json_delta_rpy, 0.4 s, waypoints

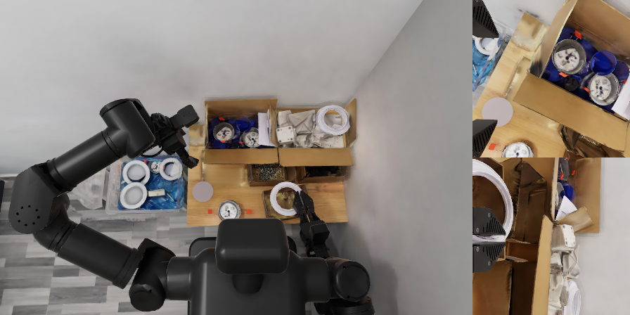R 253 -202 128, 91 15 -39, 17 -99 0, 9. L 398 181 233, 11 -23 -97, -90 -44 0, 101. Camera 59 19 1176, 31 1 -95, -1 -100 -1

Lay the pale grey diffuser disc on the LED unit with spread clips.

{"right": {"position": {"x": 27.4, "y": -0.1, "z": 77.8}, "rotation": {"roll": 2.3, "pitch": -14.6, "yaw": 0.1}, "grip": 0.00}, "left": {"position": {"x": -0.1, "y": 0.1, "z": 0.1}}}
